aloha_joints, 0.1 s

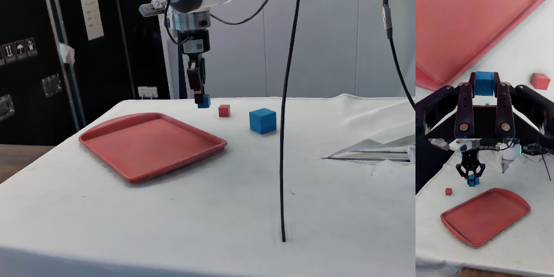R joints 14 24 -31 -121 19 140 -39, 554 -167 100, 0 0 -100, 15 -99 0, 29. Camera 245 758 382, 29 -88 -38, -96 -27 -10
[0.244, 0.420, -0.542, -2.109, 0.329, 2.449, -0.681, 0.33]

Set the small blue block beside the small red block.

[0.145, 0.499, -0.549, -1.993, 0.370, 2.395, -0.730, 0.00]
